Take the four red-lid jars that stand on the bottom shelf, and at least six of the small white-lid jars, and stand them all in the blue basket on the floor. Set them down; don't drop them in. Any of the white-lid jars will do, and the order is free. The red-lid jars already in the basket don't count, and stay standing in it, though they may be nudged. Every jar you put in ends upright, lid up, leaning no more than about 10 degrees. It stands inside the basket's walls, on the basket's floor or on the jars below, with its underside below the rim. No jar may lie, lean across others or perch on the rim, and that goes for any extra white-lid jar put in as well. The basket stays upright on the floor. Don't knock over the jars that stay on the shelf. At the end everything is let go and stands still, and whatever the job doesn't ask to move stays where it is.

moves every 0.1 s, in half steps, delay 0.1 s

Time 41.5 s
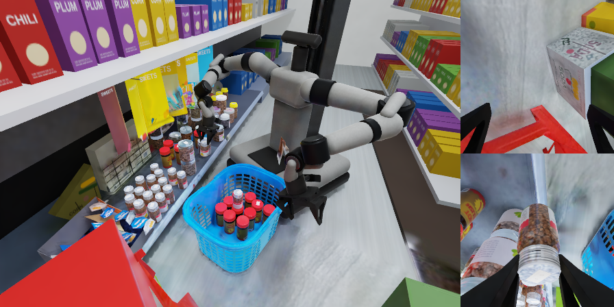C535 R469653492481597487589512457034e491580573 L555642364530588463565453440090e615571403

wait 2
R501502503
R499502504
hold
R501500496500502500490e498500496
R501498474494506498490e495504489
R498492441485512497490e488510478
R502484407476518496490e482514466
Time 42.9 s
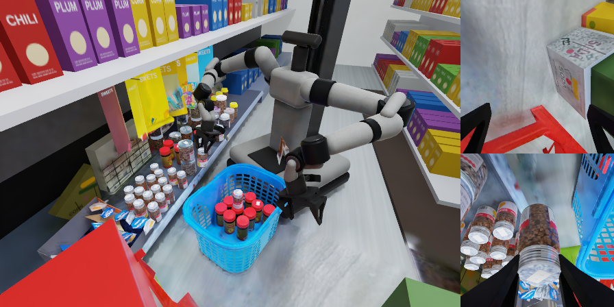C535 R469646459479593470575495434034e485582558 L555642364530588463565453440090e615571403

R529474385496538488490e481492406
R537480397503538488490e488486403
R543486413509536489490e493480402
R550492432516534491490e501476405
R550498449522532493490e508472409
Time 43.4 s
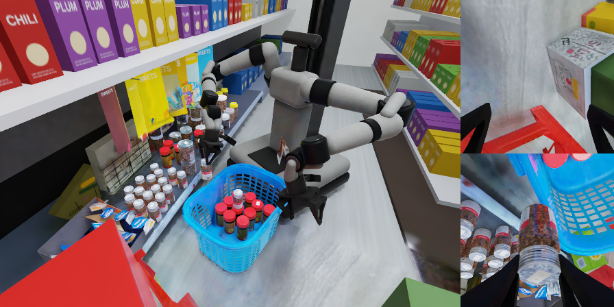C535 R476642435479595478546490412034e482580536 L555642364530588463565453440090e615571403

R549500466523528494490e512472417
R546500478523524498490e514472428
R538500487522520500490e515476441
R531500494517516499490e513480456
R518498498510510499490e509486475
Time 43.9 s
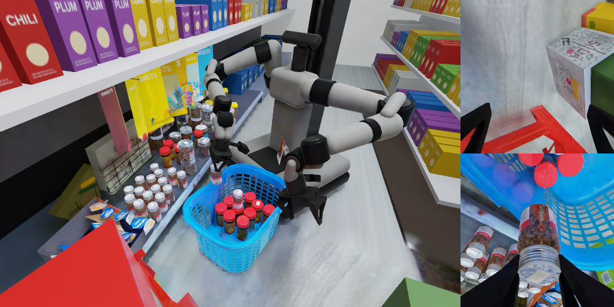C535 R486643428480598500525505403034e484575519 L555642364530588463565453440090e615571403

R508500503506504499490e504492491
R501502506
R501502506
R501502506
R501502506
R501502506
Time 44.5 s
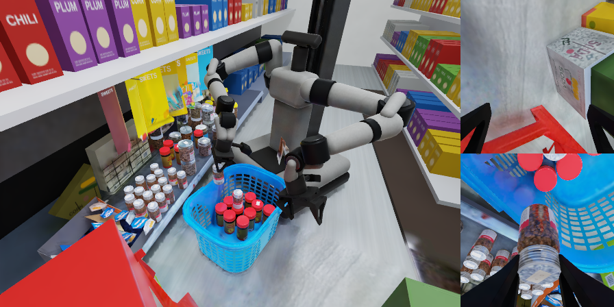C535 R487643428480598503522507403034e485573516 L555642364530588463565453440090e615571403

hold
hold
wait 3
R501504498e501502496
R501516496500510500490e501508491
R502534489498520499490e504518483
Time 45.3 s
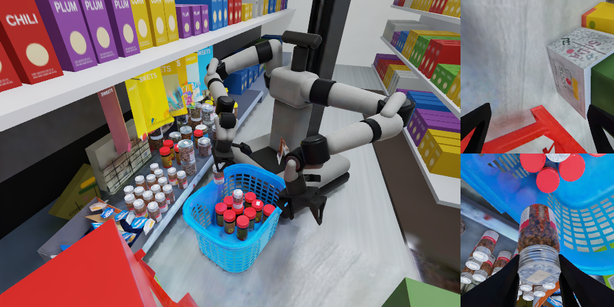C535 R487643428480598504520508402034e485574515 L555642364530588463565453440090e615571403

R504550486496528495490e506528477
R506564484496534495490e508536474
R504568483495540497490e511540469
R507572486496542499490e513544466
R509574489496544502490e516544465
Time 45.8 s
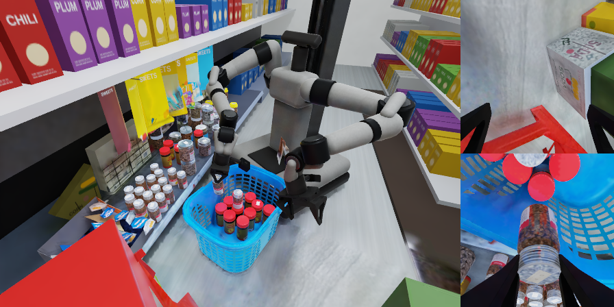C535 R487657426484598509489507401034e487580509 L555642364530588463565453440090e615571403

R506572494497544505490e519544464
R507564497494542508490e519542467
R504554501495538511490e520538470
R505546503498534511490e521532473
R503536502498528511490e518528476
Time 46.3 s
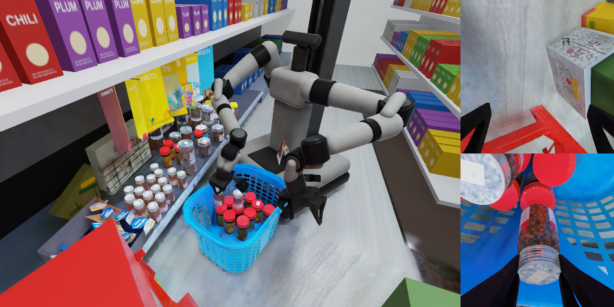C535 R487673428482597514451504413034e491589501 L555642364530588463565453440090e615571403

R503524499496520509490e514520483
R502514497496510507490e508512491
R501506496e502506497
hold
hold
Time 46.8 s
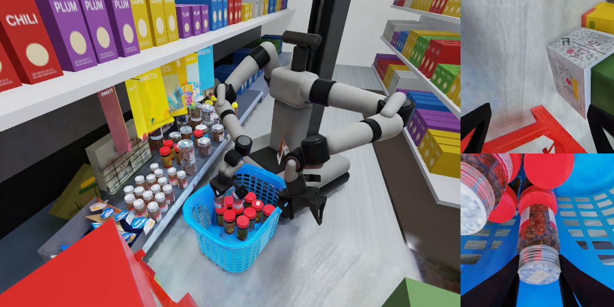C535 R488677429479597516440500420034e494593498 L555642364530588463565453440090e615571403

hold
hold
hold
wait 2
R500500500500498500540
R500500500500500500540
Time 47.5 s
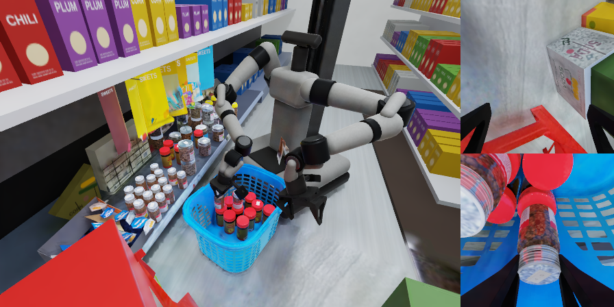C535 R488677428479597515440500420036e494593498 L555642364530588463565453440090e615571403

R500500500500500500539
R498500499500500500518
hold
hold
hold
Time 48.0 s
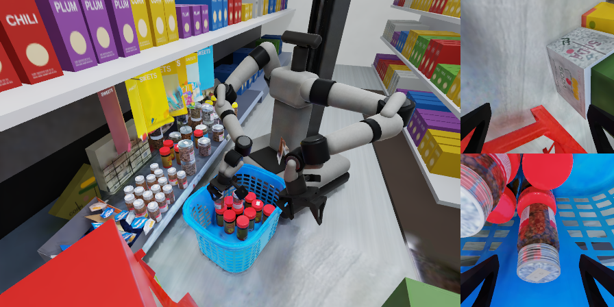C535 R487677428479597515440500420075e494593499 L555642364530588463565453440090e615571403

hold
R504494501499500497500
R506488502497502493500
R508470506496502485500
R502452508492506480500
R484424516487506479500
R476406522484504480500
R464430543490510486500
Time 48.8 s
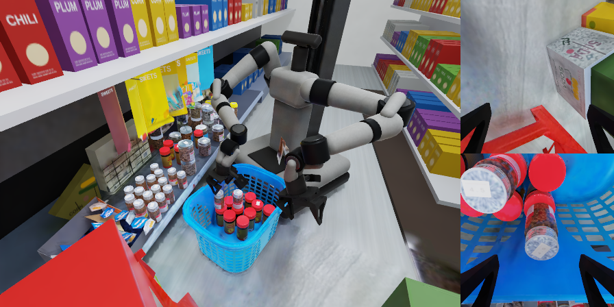C535 R489666428492599506439500421075e489590506 L555642364530588463565453440090e615571403

R461464565494516491500
R477490564500516493500
R478500565502518494500
R478500565499520494500
R485502569499520494500
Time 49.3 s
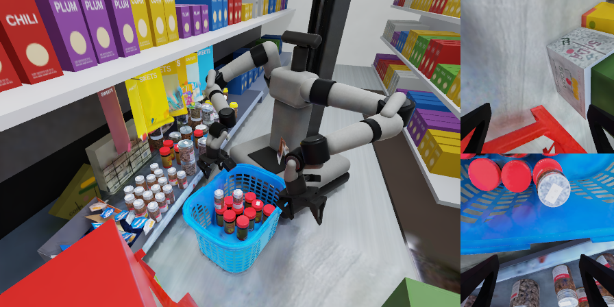C535 R482659441498600503430501429075e483585522 L555642364530588463565453440090e615571403

R480506580503522495500
R487502578503522495500
R487498573502520497500
R491498575504520498500
R494496578504520498500
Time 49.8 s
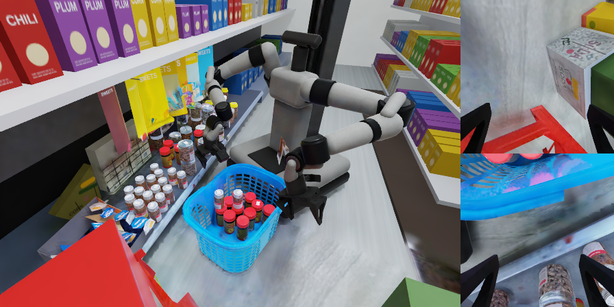C535 R478659459501600504419504441075e482584536 L555642364530588463565453440090e615571403

R496496574504520498500
R497494577504520498500
R499492577506520499500
R501492570506520499500e511474545
R501494546504512498500
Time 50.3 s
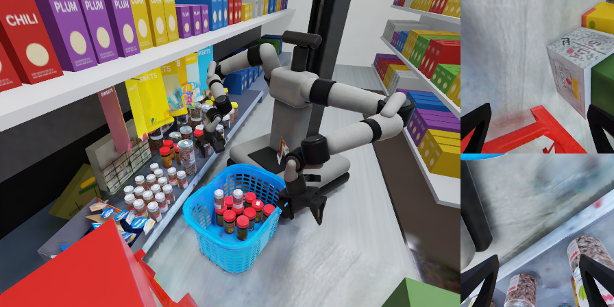C535 R478659477503600508411506456075e484582549 L555642364530588463565453440090e615571403

R502490537503508499500
R507490536503508499500
R508492539506510499500
R507496533504508498500
R508494524503506499500
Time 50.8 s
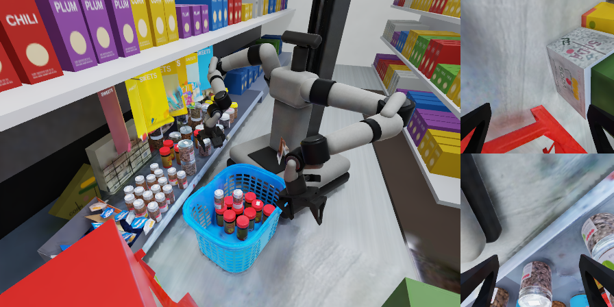C535 R478657486504599510407507463075e485578555 L555642364530588463565453440090e615571403

R507496522
R506496516501504498500
R506498516e504478505
R509498516502504497500e505476503
R498494513
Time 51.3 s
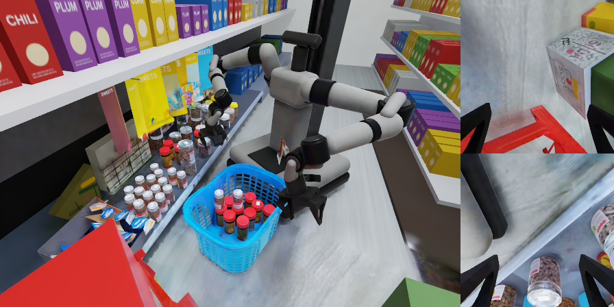C535 R479657490505599511406508466075e486576557 L555642364530588463565453440090e615571403

R497494512502504501500
R504498512
R504498508
R506498506
R507498504
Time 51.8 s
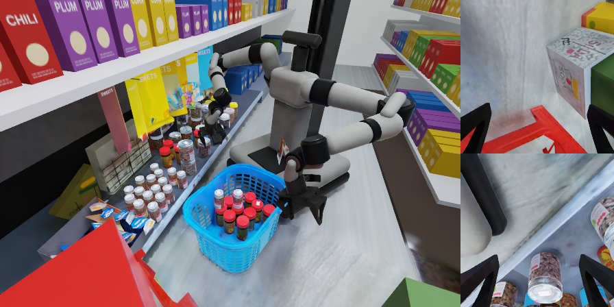C535 R478656491504599512406507468075e487574557 L555642364530588463565453440090e615571403

R507498504
R505500503
R505500503
R505498503e502490501
R505500503e502490501
R503498502
hold
R504500501
R504500501
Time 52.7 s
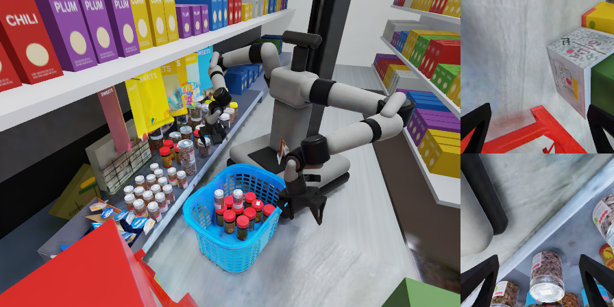C535 R479656492504599512405507468075e487574558 L555642364530588463565453440090e615571403

R503500502
R503500502
R504500501
R504500501
R496502509e503500509
R476510532500506500500e510504528
R451520566503512507500e518510553
R431524603509514511500e528510569
R429526635517514511500e537504578
R432522659524512514500e542492574
